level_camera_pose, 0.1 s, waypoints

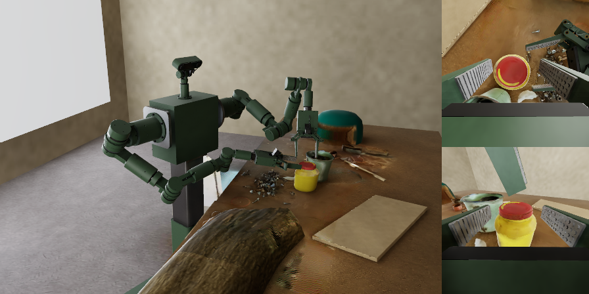R 366 712 1729, 98 18 6, 6 0 -100, 85. L 396 677 1723, -5 91 -41, -99 0 11, 82. Base. Camera 841, 0 34 94, 100 0 0
R592678682598518506506500400085 L599669681495591459401500511082 B500500500

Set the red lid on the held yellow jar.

L599669681495591460401500511085
